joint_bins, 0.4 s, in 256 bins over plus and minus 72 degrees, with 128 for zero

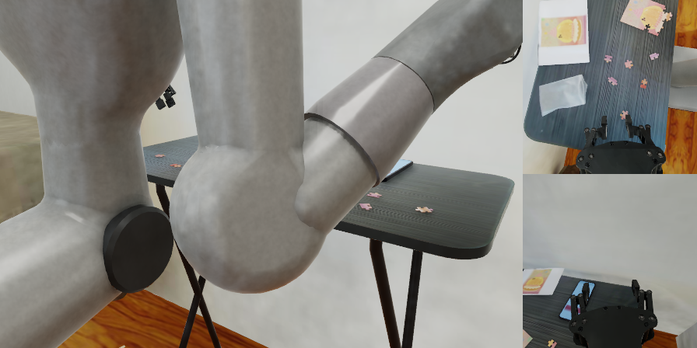R joints -5 8 34 -127 -2 49 52, 459 -315 232, 92 28 -26, 29 -96 -2, 70. L joints -32 71 30 -98 -16 26 -79, 386 301 124, 12 -49 -87, -98 -22 -1, 31. Camera -292 -451 238, 78 56 -28, 58 -82 0

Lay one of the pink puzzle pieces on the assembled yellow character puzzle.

128 128 128 128 128 128 128 255 79 125 191 124 142 115 128 107
